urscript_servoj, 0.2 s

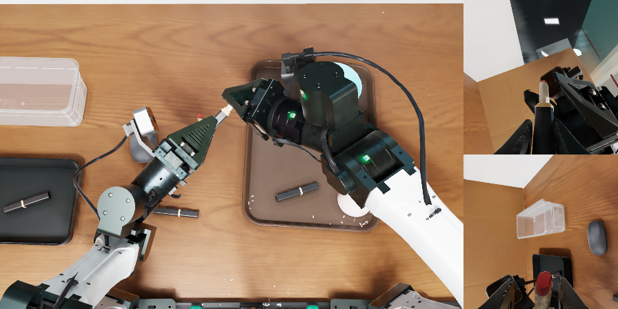R joints 35 80 70 -17 -19 69, 330 37 313, 51 74 -43, -8 -46 -88, 30. L joints -19 74 14 79 27 -85, 296 75 294, 66 -69 30, -39 2 92, 14. Camera 26 42 908, 34 0 -94, 0 -100 0
servoj([0.6054, 1.3878, 1.2163, -0.2924, -0.3320, 1.2103]) # right
rq_move(172) # right
servoj([-0.3299, 1.2862, 0.2494, 1.3786, 0.4792, -1.4828]) # left
rq_move(216) # left

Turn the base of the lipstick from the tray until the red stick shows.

rq_move(210) # right
servoj([-0.3269, 1.2865, 0.2492, 1.3743, 0.4875, -1.8438]) # left
rq_move(255) # left
